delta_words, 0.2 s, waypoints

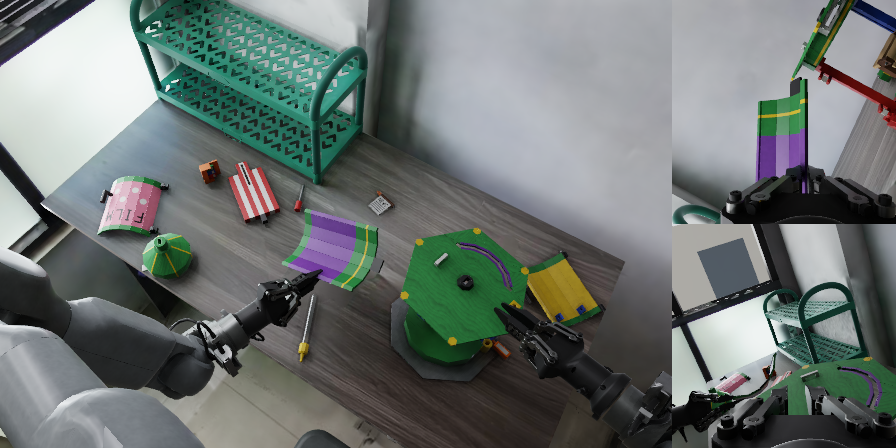R 259 788 320, -64 18 75, 76 31 57, 19. L -32 911 442, 79 1 61, 29 88 -39, 7. Camera 1073, 0 86 52, 100 0 0

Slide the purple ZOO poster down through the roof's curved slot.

R left 37 up 5 away 4 tipnear 3 cw 4 tipleft 4 open 1 L right 1 up 17 near 21 tipnear 1 ccw 4 tipright 5 close 7
